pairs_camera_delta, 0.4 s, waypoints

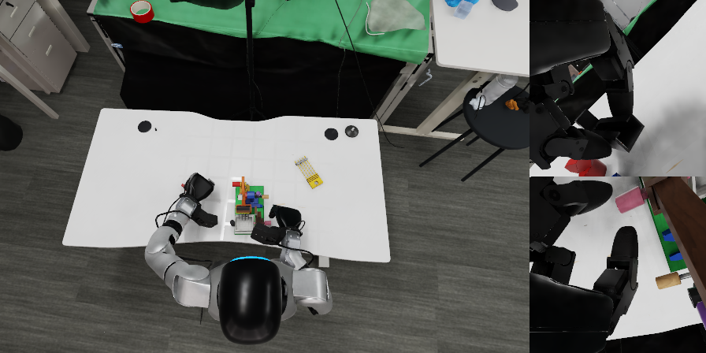R 29 163 1053, -35 29 89, -9 -96 28, 28, tips 4 67 133, 2 104 129, -42 45 65. L -247 48 1110, -40 -9 91, -74 62 -26, 22, tips 15 -70 126, 13 -99 131, -36 -43 61. Camera 1091, 0 -36 -93

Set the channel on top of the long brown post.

R: position x=+0 y=+0 z=+0 rotation rx=+0.0 ry=+0.0 rz=-0.1 grip=+7 thumb thumb_x=+0 thumb_y=+0 thumb_z=+0 index index_x=+0 index_y=+0 index_z=+0 | L: position x=+1 y=-4 z=-4 rotation rx=+0.7 ry=+0.7 rz=-1.2 grip=-22 thumb thumb_x=+0 thumb_y=+0 thumb_z=+0 middle middle_x=+0 middle_y=+0 middle_z=+0
